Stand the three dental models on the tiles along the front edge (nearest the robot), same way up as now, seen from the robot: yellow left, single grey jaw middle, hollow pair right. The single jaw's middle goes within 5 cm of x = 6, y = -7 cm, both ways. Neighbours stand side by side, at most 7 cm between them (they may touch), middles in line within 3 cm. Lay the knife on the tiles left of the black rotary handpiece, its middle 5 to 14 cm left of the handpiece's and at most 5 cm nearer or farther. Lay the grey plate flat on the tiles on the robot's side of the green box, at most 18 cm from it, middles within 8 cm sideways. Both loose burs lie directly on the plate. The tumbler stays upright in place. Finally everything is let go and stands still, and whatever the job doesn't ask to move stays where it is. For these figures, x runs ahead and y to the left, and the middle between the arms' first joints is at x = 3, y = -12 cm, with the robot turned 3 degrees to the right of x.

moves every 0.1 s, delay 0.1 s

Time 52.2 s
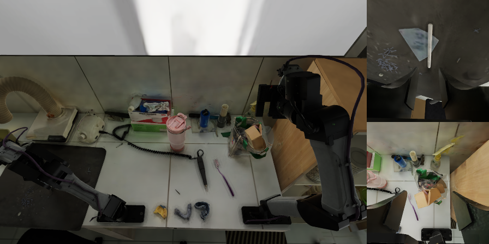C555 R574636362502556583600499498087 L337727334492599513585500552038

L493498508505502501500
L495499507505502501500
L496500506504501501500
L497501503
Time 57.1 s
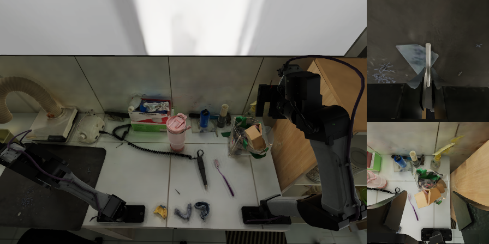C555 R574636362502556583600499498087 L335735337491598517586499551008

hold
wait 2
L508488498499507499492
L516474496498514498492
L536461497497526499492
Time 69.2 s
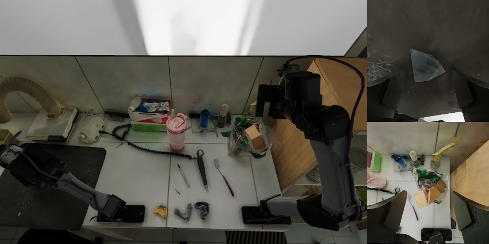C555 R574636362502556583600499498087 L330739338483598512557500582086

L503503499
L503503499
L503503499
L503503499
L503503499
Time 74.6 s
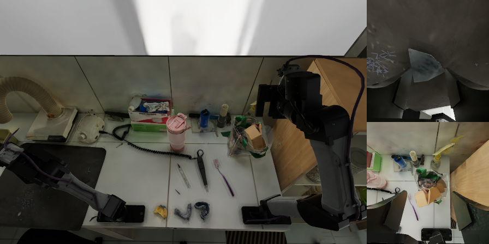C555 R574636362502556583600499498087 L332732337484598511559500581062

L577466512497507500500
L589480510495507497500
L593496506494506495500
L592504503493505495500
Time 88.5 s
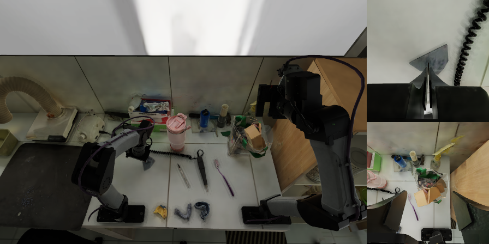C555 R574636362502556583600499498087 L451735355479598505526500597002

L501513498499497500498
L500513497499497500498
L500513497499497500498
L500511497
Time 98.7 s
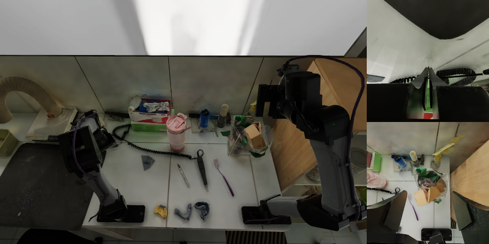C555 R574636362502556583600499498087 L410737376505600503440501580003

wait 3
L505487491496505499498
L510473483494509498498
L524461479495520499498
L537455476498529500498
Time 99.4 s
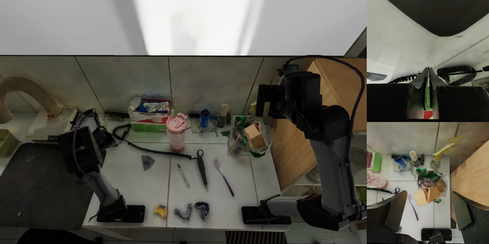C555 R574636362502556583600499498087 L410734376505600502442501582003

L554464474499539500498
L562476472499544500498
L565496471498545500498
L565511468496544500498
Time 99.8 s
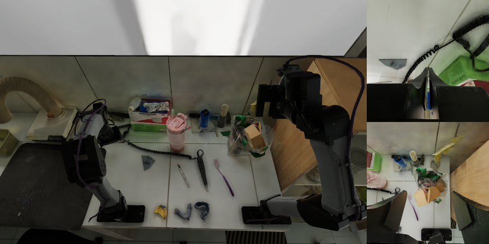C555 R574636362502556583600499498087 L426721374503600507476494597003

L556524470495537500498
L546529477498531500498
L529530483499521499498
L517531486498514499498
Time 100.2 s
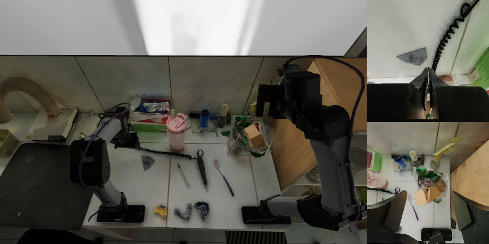C555 R574636362502556583600499498087 L444727365505600502513497599003

L508526492498508499498
L506523495498506499498
L505523495497504499498
L504523494496504499498
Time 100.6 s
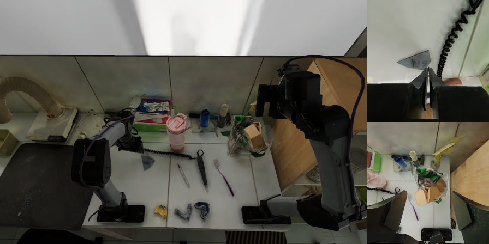C555 R574636362502556583600499498087 L446732364505600503520496598003

L504523491495503499498
L503523488494503500498
L503519488494503500498
L503516489495503500498
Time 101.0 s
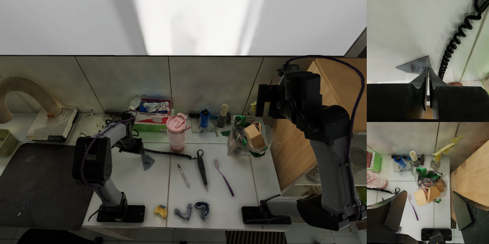C555 R574636362502556583600499498087 L446735363505600502520497598003

L503513491495503499498
L503512490495503499498
L503512490495503499498
L503512490495502499498
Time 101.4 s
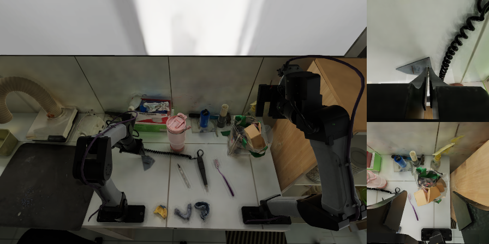C555 R574636362502556583600499498087 L447736363505600502521497598003

L503510491495502499498
L503505495497502499498
L502501498
hold
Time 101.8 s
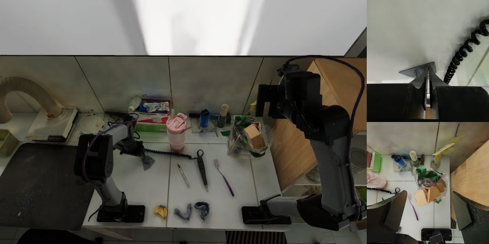C555 R574636362502556583600499498087 L447739361505600498523501597003

hold
hold
L501499499500499500514
L501499499500499500514
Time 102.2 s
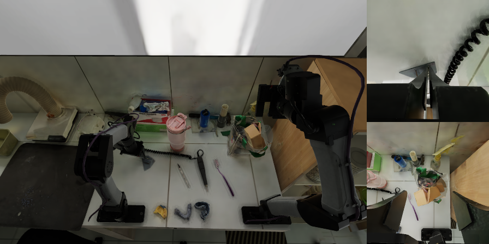C555 R574636362502556583600499498087 L447739361505600498523501597004

L501499499500499500511
hold
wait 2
L499484488495499500500
L498469478490499501500
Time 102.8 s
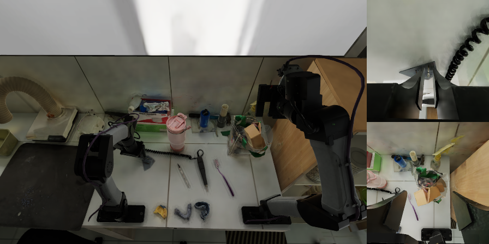C555 R574636362502556583600499498087 L447739361505600498524501597016

L498449483492499501500
L499433497498499500500
L500434509504499500534
L501443510506499500534
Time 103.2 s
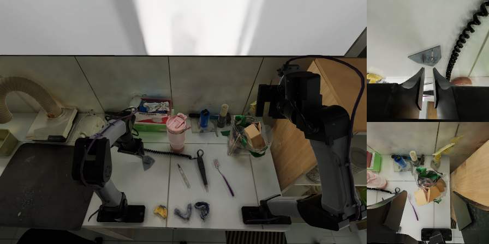C555 R574636362502556583600499498087 L447727360505600495524504597022

L500464502502499500521
L499479497
L499487496
L499488498
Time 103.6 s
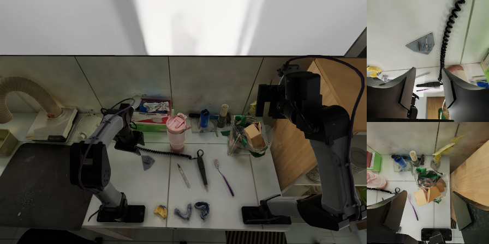C555 R574636362502556583600499498087 L447718361505600497524501597049

L499488500
L499488501
L499490502
L499492502
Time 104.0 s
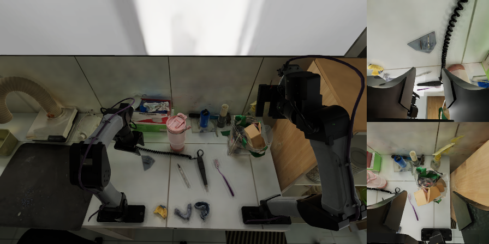C555 R574636362502556583600499498087 L447717361505600497524502597049

L499496501
hold
hold
hold
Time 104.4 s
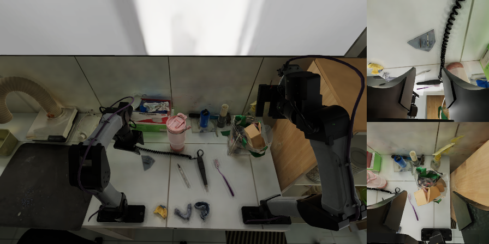C555 R574636362502556583600499498087 L447715361505600497523501597049

hold
hold
hold
hold
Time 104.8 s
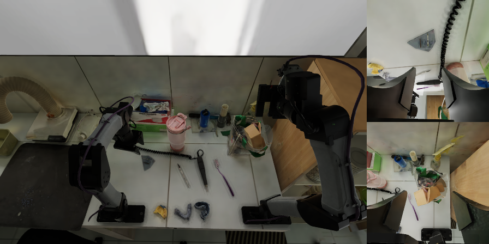C555 R574636362502556583600499498087 L447715361505600497523501597049

hold
hold
hold
hold
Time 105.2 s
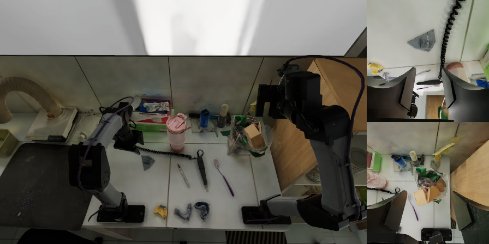C555 R574636362502556583600499498087 L447715361505600497523501597049

hold
hold
hold
hold
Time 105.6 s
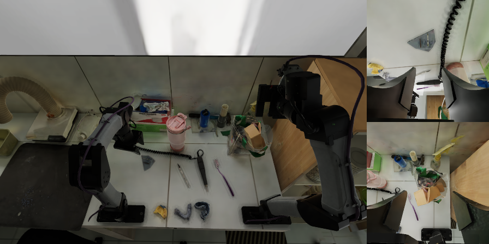C555 R574636362502556583600499498087 L447715361505600497523501597049

done
